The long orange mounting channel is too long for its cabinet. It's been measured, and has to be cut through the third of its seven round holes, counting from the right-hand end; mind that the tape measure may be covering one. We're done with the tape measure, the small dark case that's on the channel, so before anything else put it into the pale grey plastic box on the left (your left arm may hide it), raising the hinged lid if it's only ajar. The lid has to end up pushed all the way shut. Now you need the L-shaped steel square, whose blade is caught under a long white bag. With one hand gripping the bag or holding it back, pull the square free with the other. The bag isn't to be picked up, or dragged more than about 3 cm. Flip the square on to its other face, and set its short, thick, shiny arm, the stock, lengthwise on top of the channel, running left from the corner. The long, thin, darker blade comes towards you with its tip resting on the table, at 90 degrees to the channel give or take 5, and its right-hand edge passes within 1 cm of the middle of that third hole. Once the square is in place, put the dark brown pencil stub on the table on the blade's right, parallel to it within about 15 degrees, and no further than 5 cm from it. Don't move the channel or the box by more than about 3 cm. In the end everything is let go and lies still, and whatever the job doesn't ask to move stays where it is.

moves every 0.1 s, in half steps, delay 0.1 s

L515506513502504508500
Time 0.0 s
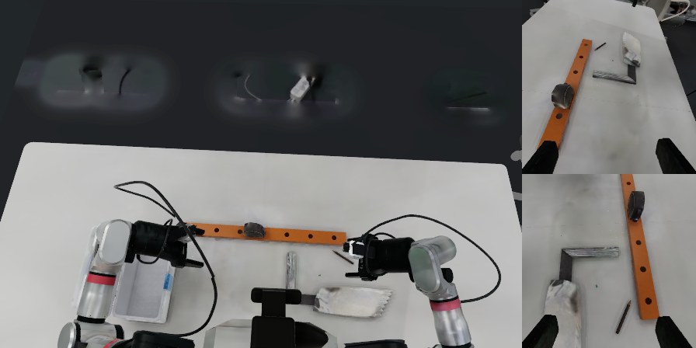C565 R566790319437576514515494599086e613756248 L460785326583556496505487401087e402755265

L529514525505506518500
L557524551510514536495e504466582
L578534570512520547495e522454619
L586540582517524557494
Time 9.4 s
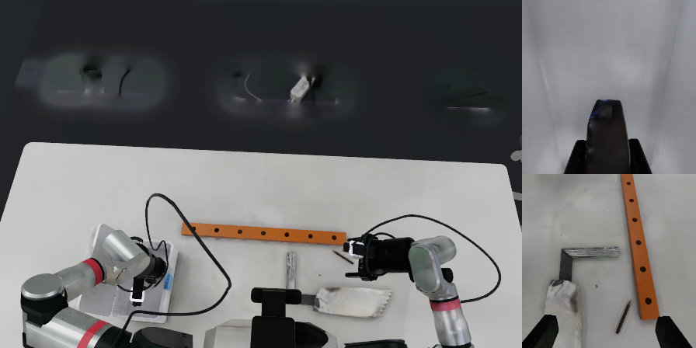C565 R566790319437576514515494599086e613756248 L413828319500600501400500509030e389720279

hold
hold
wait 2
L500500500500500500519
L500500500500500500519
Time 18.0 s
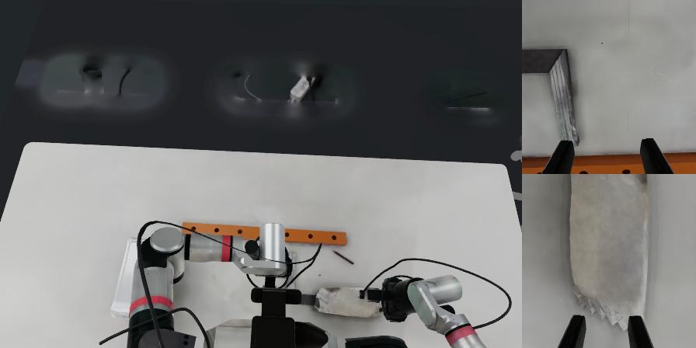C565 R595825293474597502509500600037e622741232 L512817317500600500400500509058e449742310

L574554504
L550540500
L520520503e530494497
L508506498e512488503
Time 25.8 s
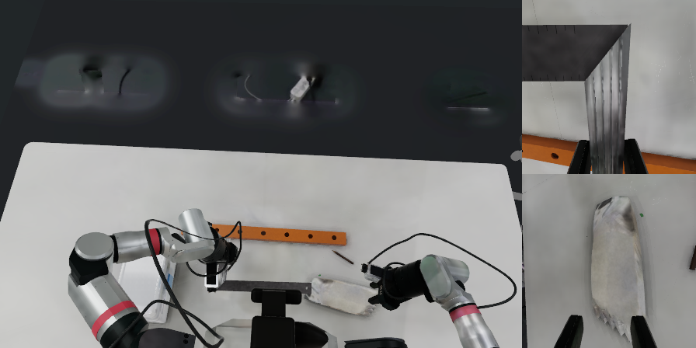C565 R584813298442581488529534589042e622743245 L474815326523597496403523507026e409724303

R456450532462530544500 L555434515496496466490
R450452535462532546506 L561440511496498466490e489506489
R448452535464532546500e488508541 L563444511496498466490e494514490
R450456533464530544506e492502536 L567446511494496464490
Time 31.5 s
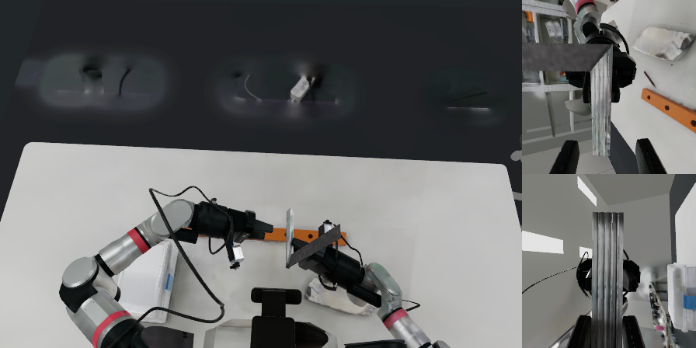C565 R521773326410474534473596501026e602765251 L500769332592537489463593495049e402737290

R483536525540474458490 L371532474
R483538529542472454490 L372538472e457496430
R483538529542472454490 L374538472e467500436
R485536531542472454490 L397532477
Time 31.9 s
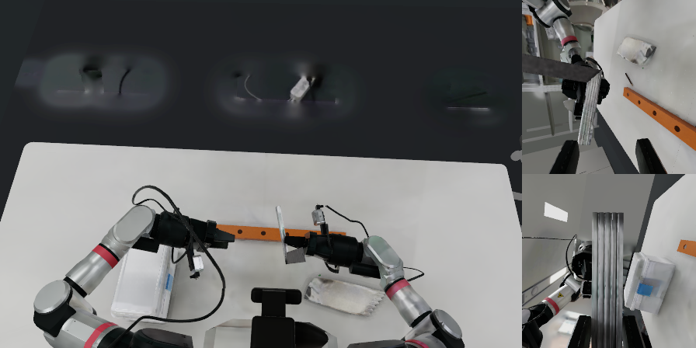C565 R518781330401494514498597523026e603760266 L478775327592537489463593495049e393735279

R485538529542472454490 L417526482
R485538529542472456490 L451514490
R485538529542472456490 L476508495
R485540529542472454490 L492502498
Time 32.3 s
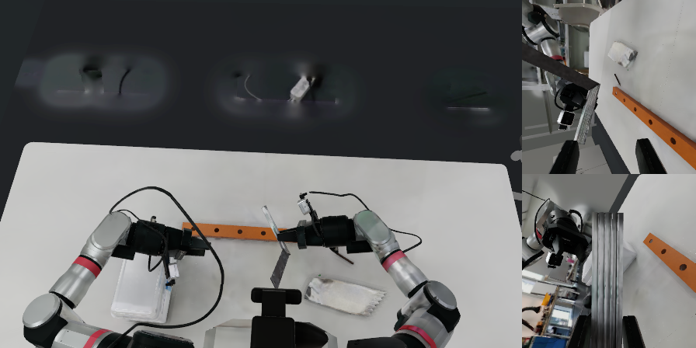C565 R515789336403525497520583553026e600753282 L464779324592537490462592494049e390734272

R487540529542472454490 L496502500
R487540529542472456490
R487540529542472456490
R487540527542472454490
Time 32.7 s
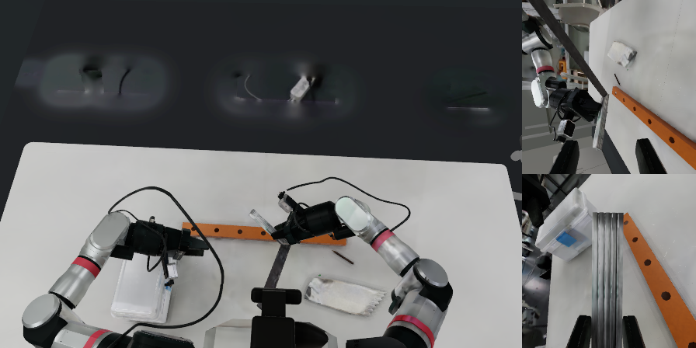C565 R512798341418557491529554579026e595746293 L463779324592537490462592494049e390734272

R489540527540472454490
R489540525540470456490
R489542525542472456490
R489546521540474458490e457494522 Le496490504
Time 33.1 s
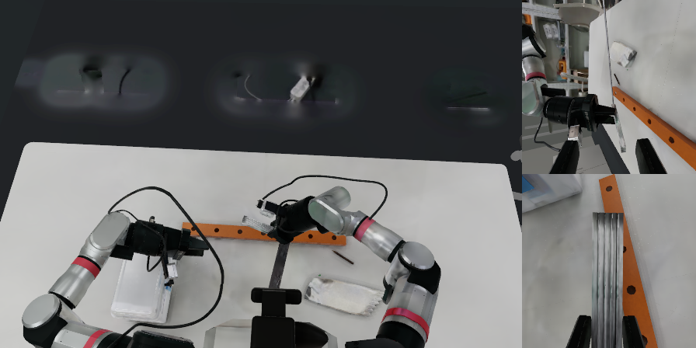C565 R510807346443582497524519595026e588740301 L463779324592537490462592494049e390734272

R491550518536474460490e453502518 Le496488504
R493558516527480471490
R495562516519486479490
R501558512509494490490
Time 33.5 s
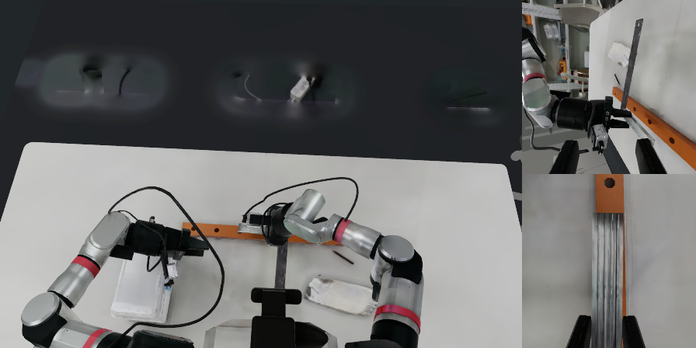C565 R508819349464593510509493599026e579741304 L463779324592537490463593494049e390733272

R498550508504498496490
R504534508
R504520504
R504508506
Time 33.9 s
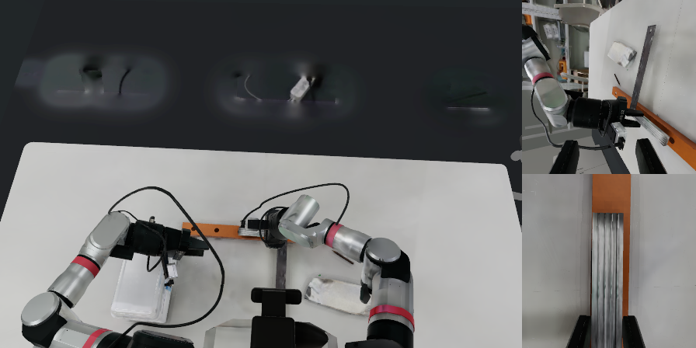C565 R508827350467594512507490599026e574744303 L463779324592537490462592494049e390732273

R502504504
hold
R502500504
R504500504
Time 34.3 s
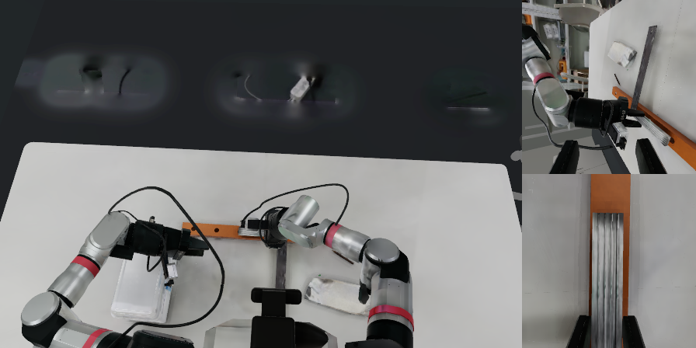C565 R508828350467594512507490599026e573745303 L463779324592537490462592494049e390732273

R504500504
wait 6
R500502502
R498504502
R496504500
R496504500500502502490
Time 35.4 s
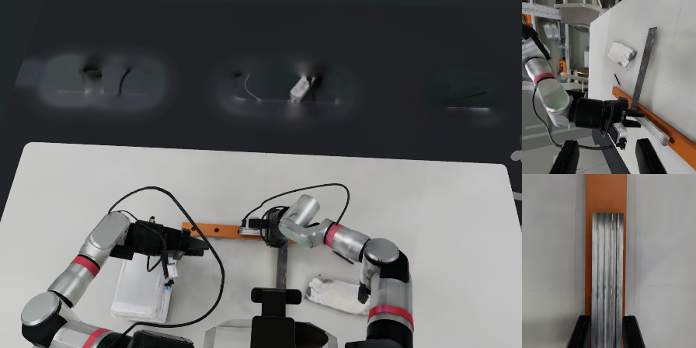C565 R508828351467594512507489599026e573745303 L463779324592537490462592494049e390732273

R498506500
R500508498
R498508498
R498506498
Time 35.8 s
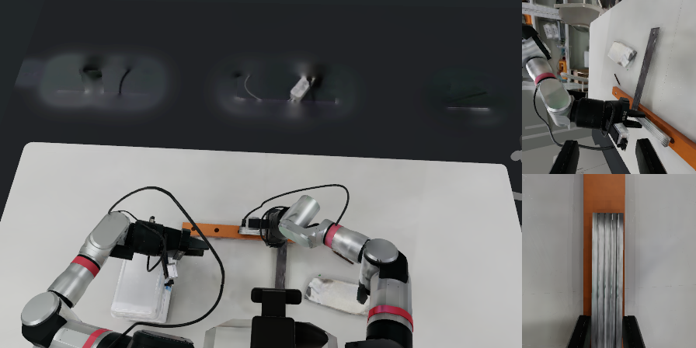C565 R508829351467593513508489599026e572745303 L463779324592537490462592494049e390732273

R498506498
R500508498
R498508496
R498508496
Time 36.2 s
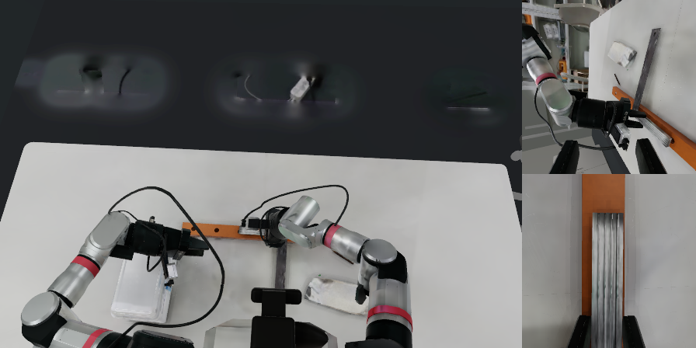C565 R508830351467593513508489599026e572746303 L463779324592537490462592494049e390732273

R498508498
R500508498
R500500500
hold
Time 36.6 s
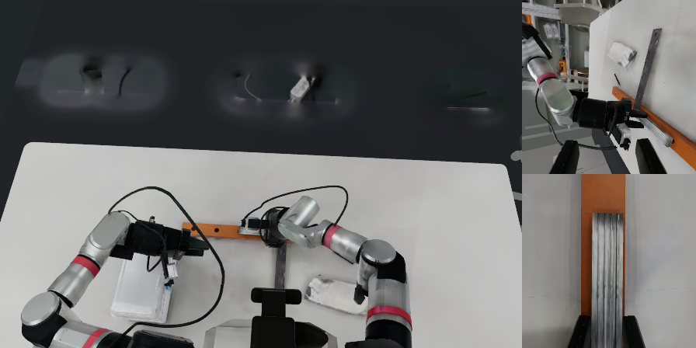C565 R508831351466593513508489599026e571746303 L463779324592537490462592494049e390732273

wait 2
R500502500500500500519
R500502500500500500519
R500500500500500500516
hold
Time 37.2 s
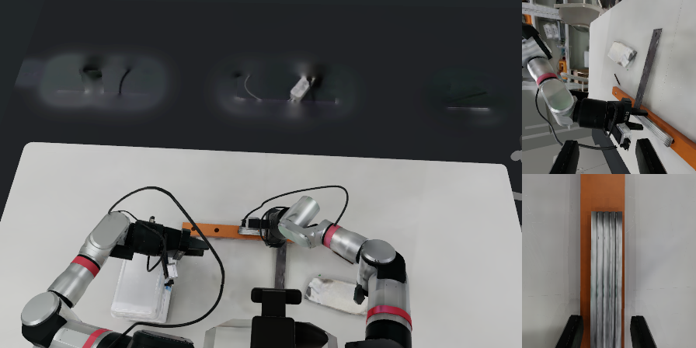C565 R508831352467593513508489599042e571746303 L463779324592537490462592494049e390732273

hold
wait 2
R504482498
R508462498
R536434496500506496500
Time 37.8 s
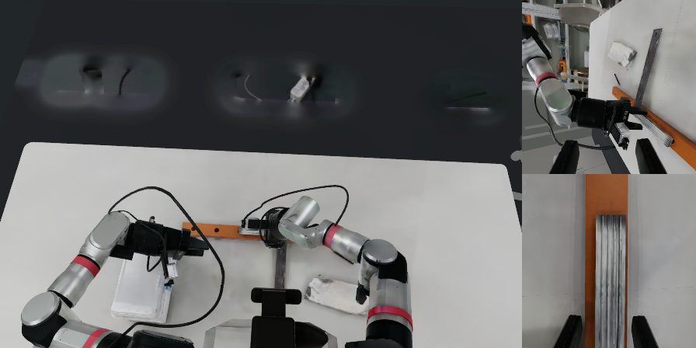C565 R508829351466593512508490599043e574745303 L463779324592537490462592494049e390732273

R556416489498510494500
R589434480493520488496
R609458469489528485500
R626488462487532481491
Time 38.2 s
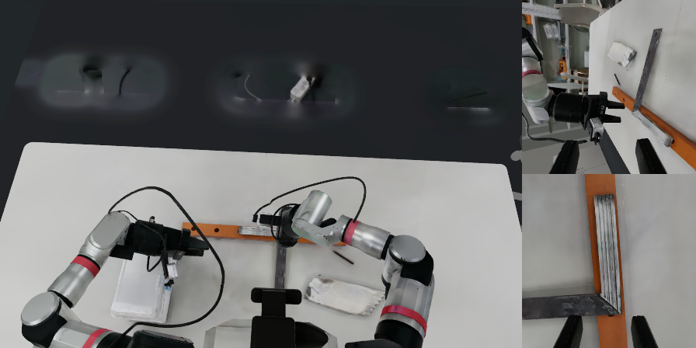C565 R521815347473596512519493598041e587737303 L463779324592537490462592494049e390732273

R630504458487532479493e570492463
R634514453485534479491e566496457
R630514454485534481494
R624526458487530483494
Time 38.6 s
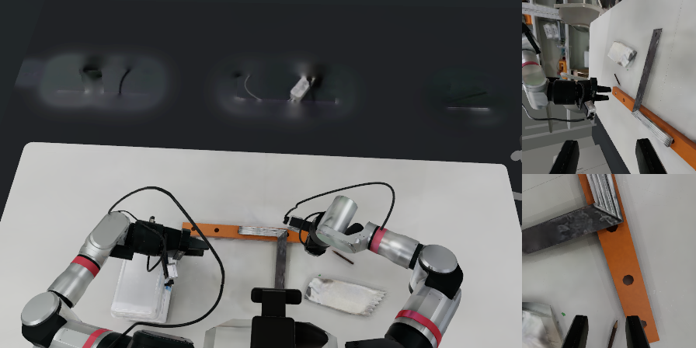C565 R548816338490599507542498591031e601734296 L463779324592537490462592494049e390732273

R614540460487528485500
R588558466492518490500
R563568477496510494500
R535564484
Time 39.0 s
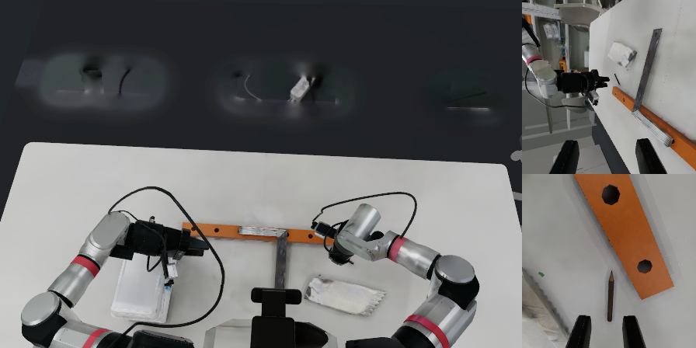C565 R568824332499600501556500583027e608733290 L463779324592537490462592494049e390732273

R516554491
R504538496
R504530496
R502520498
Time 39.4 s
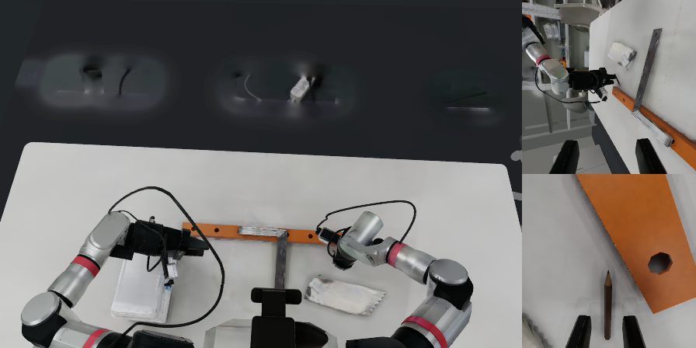C565 R571834330500600500557500582027e607738288 L463779324592537490462592494049e390732273

R502512498
R502506500
R502504498e500510494
hold
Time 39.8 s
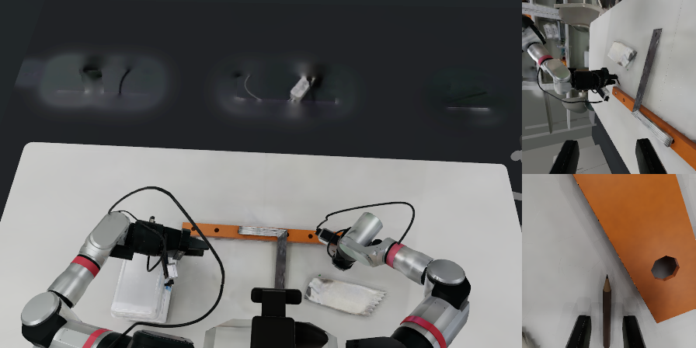C565 R571836330500600500557500582027e606739288 L463779324592537490462592494049e390732273

hold
hold
hold
R500502502
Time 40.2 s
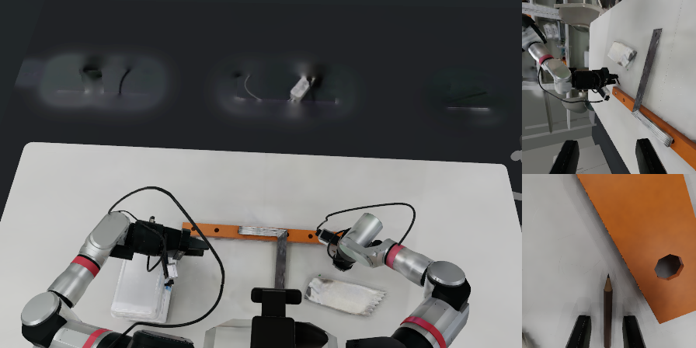C565 R571836330500600500556500583027e606740288 L463779324592537490462592494049e390732273

R498504502
R500506500
R500506500
R502506500
R500506500
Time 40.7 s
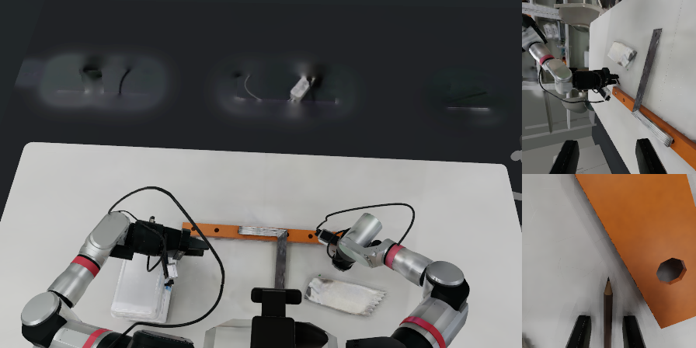C565 R571837330500600500557500582027e606741288 L463779324592537490462592494049e390732273

R500508500
R500508500
R502506500
R502506500
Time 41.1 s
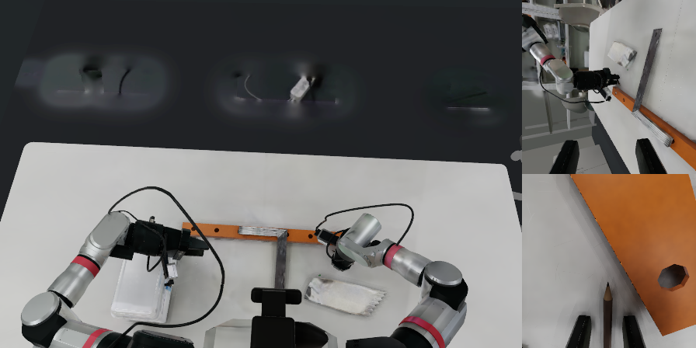C565 R571838331500600500557500582027e605741288 L463779324592537490462592494049e390732273

R502508500
R502508498
R500500500
hold
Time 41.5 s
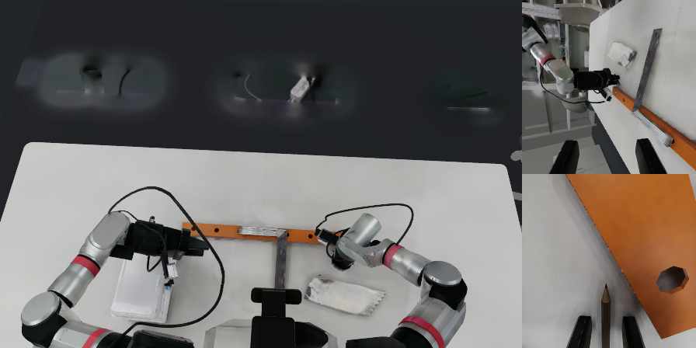C565 R571838331500600500557500582026e605741288 L463779324592537490462592494049e390732273

R500498500
hold
R500500500500500500475
R502502498500500500475
R502502498500500500486
R500502500500500500495
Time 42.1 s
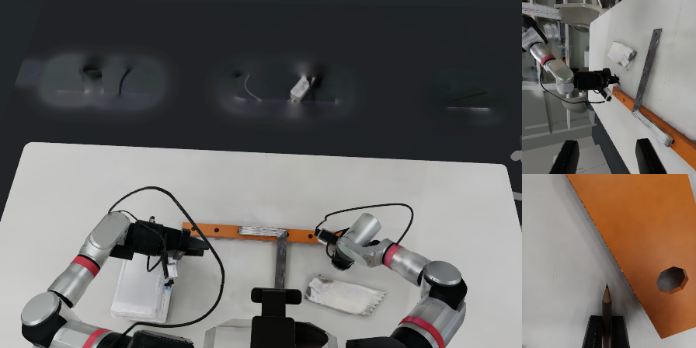C565 R571838331500600500556500583006e605741288 L463779324592537490462592494049e390732273

R500502500500500500495
R502502498500500500495
R498488498500496500495
R496472498500492500495
R488456499500476500495
R480446499500462500495
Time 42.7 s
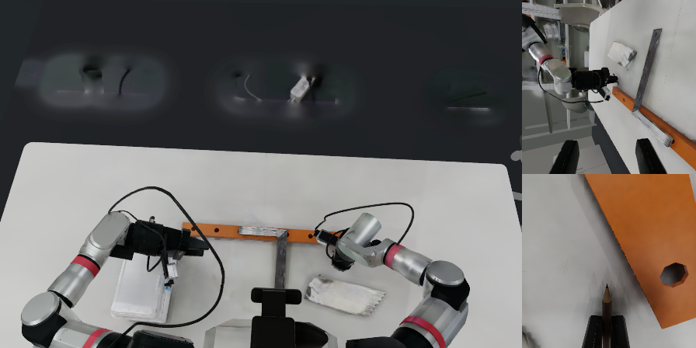C565 R570835330500600500552500586006e606740288 L463779324592537490462592494049e390732273

R468454498500446500495
R462466494502436500495
R456478492500434500495
R456484492500434498495
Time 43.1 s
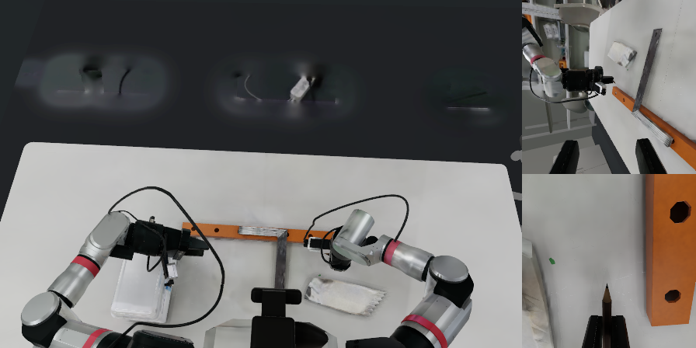C565 R563827329500600500514500599006e606735291 L463779324592537490462592494049e390732273

R451490490500436500495
R449492490500434500495
R449494490500434500495
R447494491500434500495
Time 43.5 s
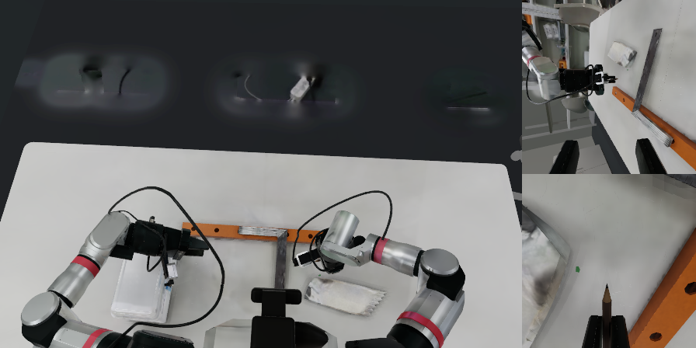C565 R553825327500600500466500594006e602735295 L463779324592537490462592494049e390732273

R449496490500434500495
R450496492502434500495
R452500492502436500495
R451502490500434498495
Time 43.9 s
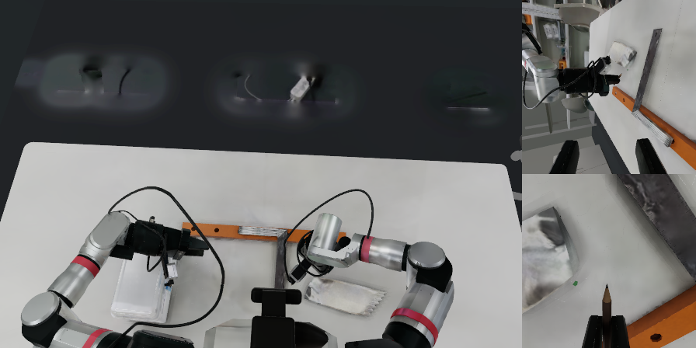C565 R543824325499600500426499567006e596735299 L463779324592537490462592494049e390732273

R454510492500434498495
R456516492500436500495
R462528494500446500495
R468536496502454500495
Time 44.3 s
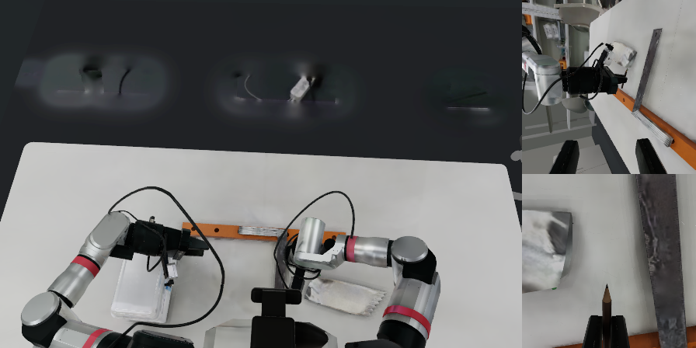C565 R534827323500600500404500526006e588737302 L463779324592537490462592494049e390732273

R478540497502472500495
R488542497500488500495
R496534498
R498526498
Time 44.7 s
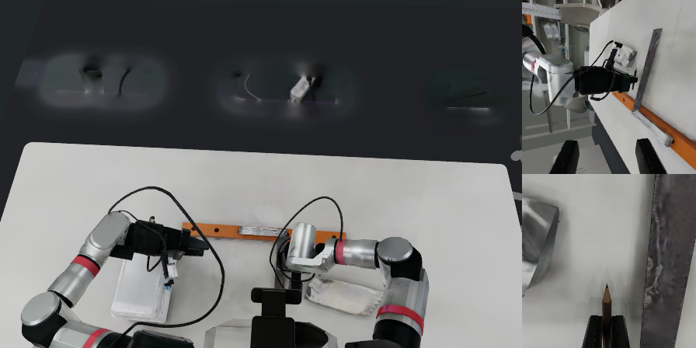C565 R529835323499600500400499509006e583741303 L463779324592537490462592494049e390732273

R500516500e496518492
R500512500e498516492
R500504500
hold
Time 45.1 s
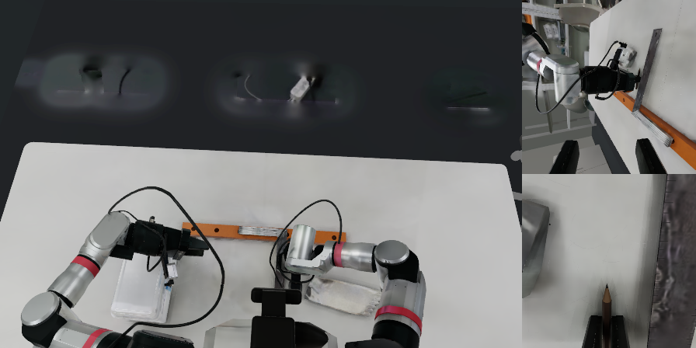C565 R529838322500600500400500509006e582744301 L463779324592537490462592494049e390732273

hold
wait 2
R500500502500500500514
R500500500500500500511
R502500500500500500508
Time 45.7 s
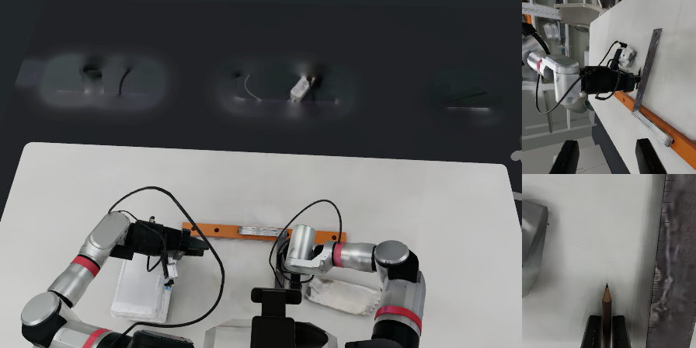C565 R529838323499600500400499508012e582744301 L463779324592537490462592494049e390732273

hold
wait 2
R500490500
R500480500
R498474502
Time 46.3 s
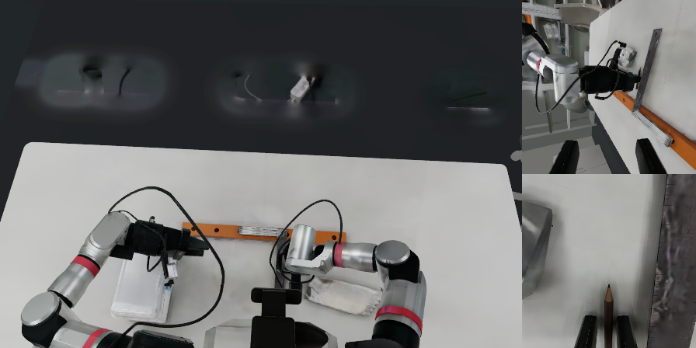C565 R529837322500600500400500508016e582743301 L463779324592537490462592494049e390732273

R498474502
R498484502
R500494502
hold
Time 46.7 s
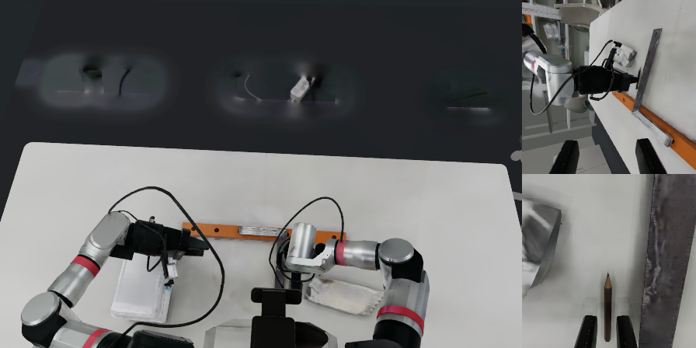C565 R529833322500600500400499508016e584741302 L463779324592537490462592494049e390732273

hold
R501498488
R503500476
R510504457
R515508445
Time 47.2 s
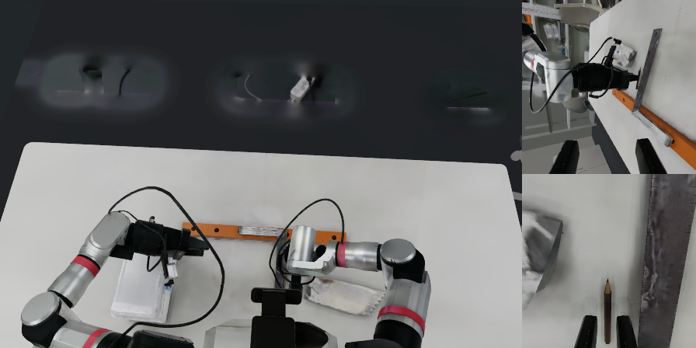C565 R529833319499600501400499509016e585741301 L463779324592537490462592494049e390732273

R518508449
R516506459
R517504469
R517504473
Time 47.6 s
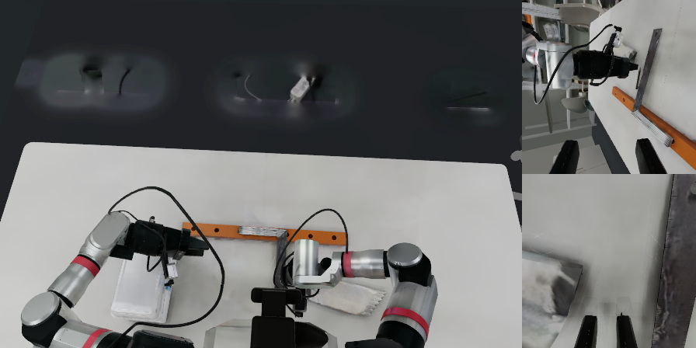C565 R532834311499600501400499509016e589742299 L463779324592537490462592494049e390732273

R517504477
R515502479
R515502479
R517502479
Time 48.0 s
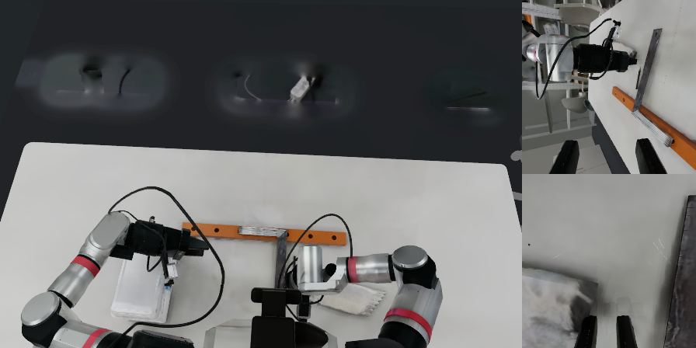C565 R535834306499600500400499509016e592742297 L463779324592537490462592494049e390732273

R517502479
R517502479
R513502481
R509502486
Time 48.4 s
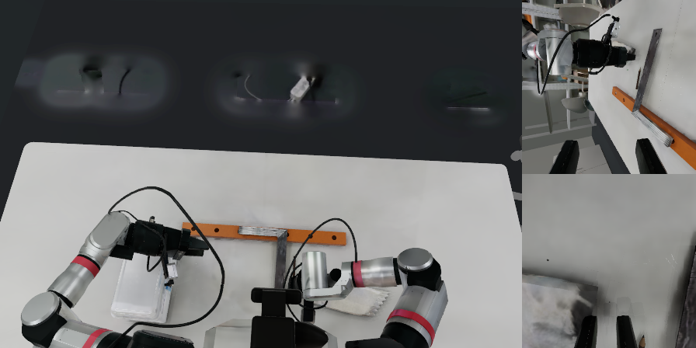C565 R538834303499600501400499509016e595742296 L463779324592537490462592494049e390732273

R506500494
R504502496
hold
hold
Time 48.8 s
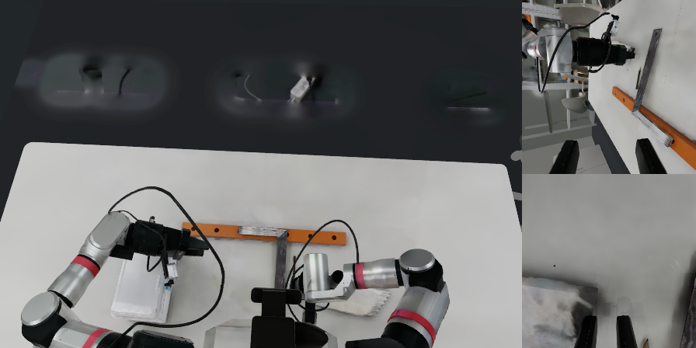C565 R539834302499600500400499509016e596741295 L463779324592537490462592494049e390732273

hold
R496486502
R492472506
R493438516
R497412522
R519400529502500500507
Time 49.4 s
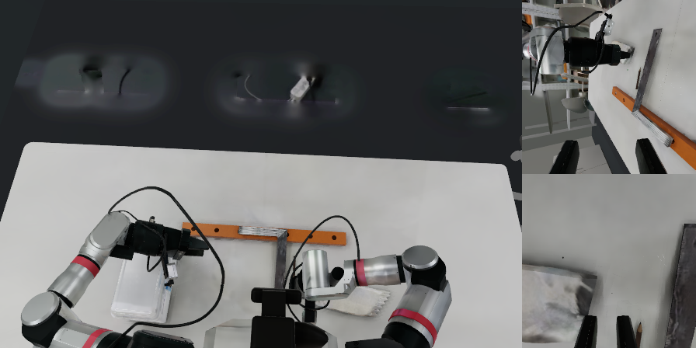C565 R538826303500600499400500508016e598737296 L463779324592537490462592494049e390732273

R542400530502500500507
R572414535502500500517
R586426540502500500513
R592442540502502500519
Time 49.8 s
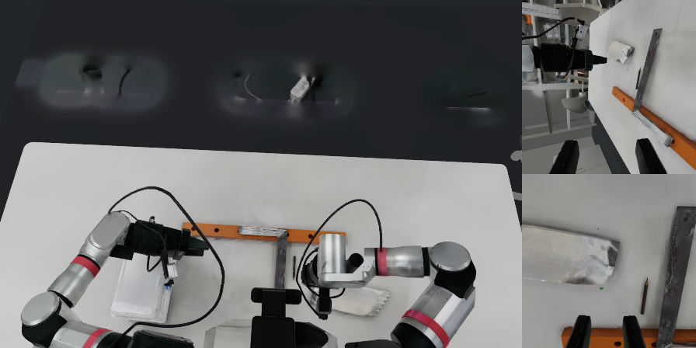C565 R549808308500600499400500508030e607723294 L463779324592537490462592494049e390732273

R586450538502502500513
R565466527502502500512
R543476522502502500506
R518490509
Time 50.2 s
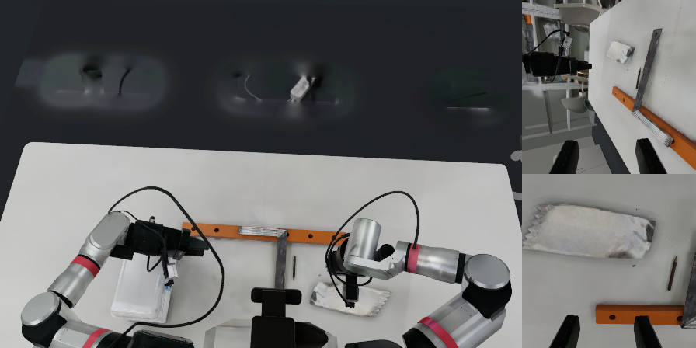C565 R564799314501600500400501508049e616712286 L463779324592537490462592494049e390732273

R504496508
R498498502
hold
hold
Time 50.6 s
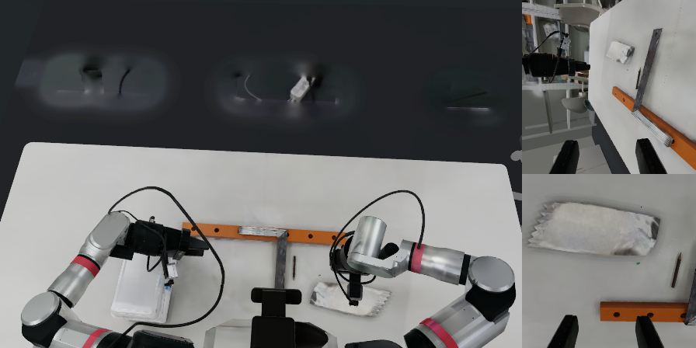C565 R566798315501600500400501508050e617711285 L463779324592537490462592494049e390732273

hold
hold
hold
hold
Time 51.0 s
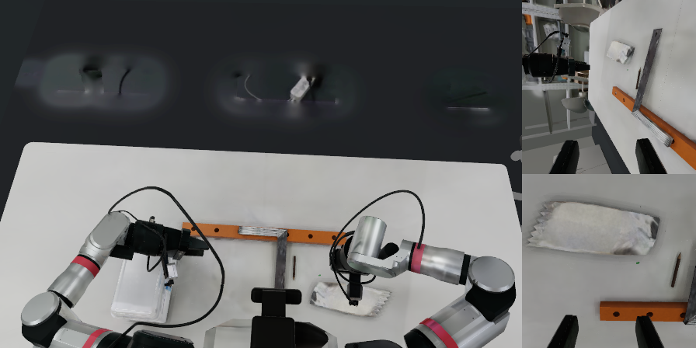C565 R566798315500600500400500508050e617711285 L463779324592537490462592494049e390732273

hold
hold
hold
hold
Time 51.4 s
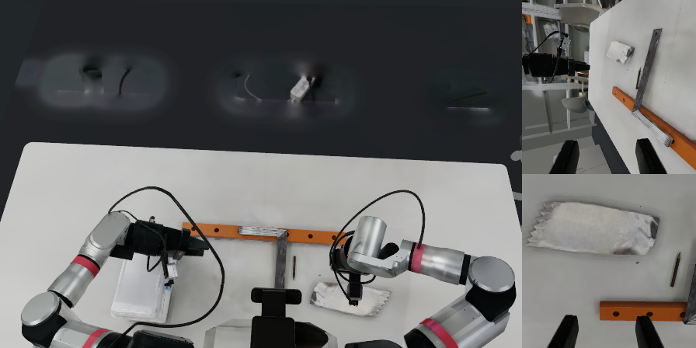C565 R566798315500600500400500508050e617711285 L463779324592537490462592494049e390732273

hold
hold
hold
